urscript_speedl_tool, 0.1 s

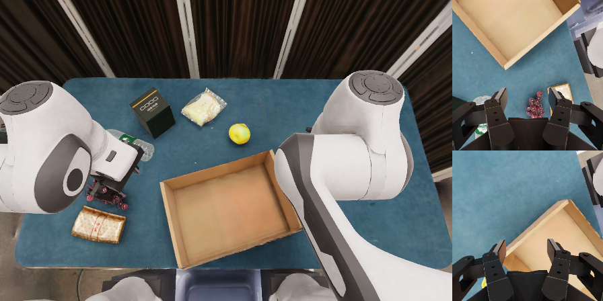R 213 619 193, 4 100 -4, -38 -2 -92, 55. L -238 620 158, 7 99 -10, -39 -6 -92, 55. Camera 885, 1 93 36, 100 -1 0

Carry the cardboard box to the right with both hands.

speedl(in_tool([-0.015, 0.017, 0.101, -0.09, 0.10, 0.66]), a=5) # right
rq_move(90) # right
speedl(in_tool([0.053, 0.006, 0.105, -0.09, 0.14, 0.71]), a=5) # left
rq_move(90) # left
